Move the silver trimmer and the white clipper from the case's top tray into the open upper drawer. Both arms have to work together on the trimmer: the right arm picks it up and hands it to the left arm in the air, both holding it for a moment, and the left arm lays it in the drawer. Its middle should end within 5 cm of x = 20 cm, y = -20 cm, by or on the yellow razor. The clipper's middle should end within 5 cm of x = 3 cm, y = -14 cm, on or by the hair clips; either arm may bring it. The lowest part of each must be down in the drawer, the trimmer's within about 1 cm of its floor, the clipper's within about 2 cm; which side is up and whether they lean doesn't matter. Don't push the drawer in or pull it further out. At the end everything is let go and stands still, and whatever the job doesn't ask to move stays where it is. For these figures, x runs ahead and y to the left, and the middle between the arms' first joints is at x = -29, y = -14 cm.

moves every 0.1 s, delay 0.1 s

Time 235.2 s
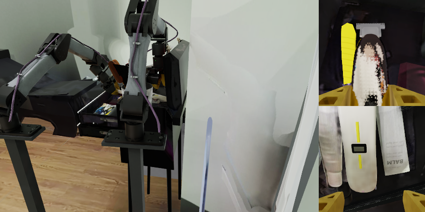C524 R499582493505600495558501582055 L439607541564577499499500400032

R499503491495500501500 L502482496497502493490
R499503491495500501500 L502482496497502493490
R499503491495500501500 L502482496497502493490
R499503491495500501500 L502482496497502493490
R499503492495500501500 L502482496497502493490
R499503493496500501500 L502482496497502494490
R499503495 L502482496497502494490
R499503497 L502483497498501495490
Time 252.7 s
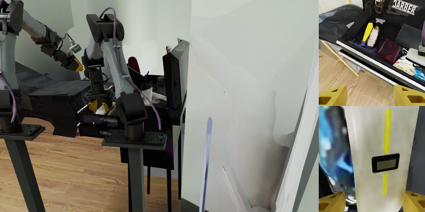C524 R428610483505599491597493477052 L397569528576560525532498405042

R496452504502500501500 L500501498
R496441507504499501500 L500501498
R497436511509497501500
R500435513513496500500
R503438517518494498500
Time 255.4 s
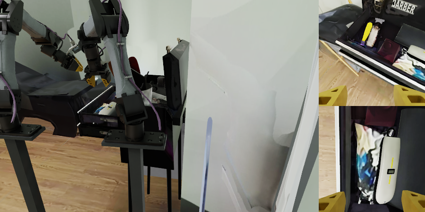C524 R427582497506597523599497488052 L397569527576560525532498405042

R498476504507499502500
R499480503505499501500
R499483503505499501500
R499484503504499501500
R499484502504499501500
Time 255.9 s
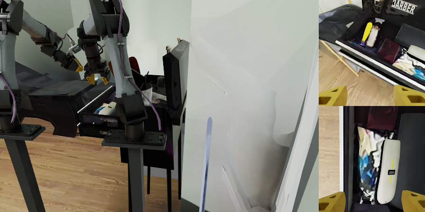C524 R426579498505597525599498488052 L397569527576560525532498405042

R499484502504499501500
R499484502504499501500
R499484502504499501500
R499484502504499501500
R499485502504499501500
R499489502503499501500
R500495501
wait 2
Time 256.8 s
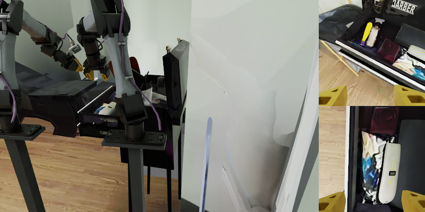C524 R426575498503596529599500488052 L397569527576560525532498405041

hold
hold
hold
hold
hold
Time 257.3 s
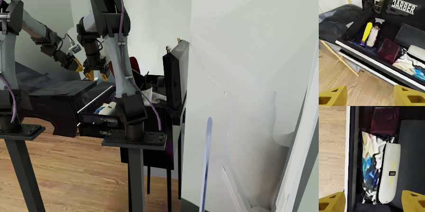C524 R426575498503596529599500489052 L397569527576560525532498405041

done
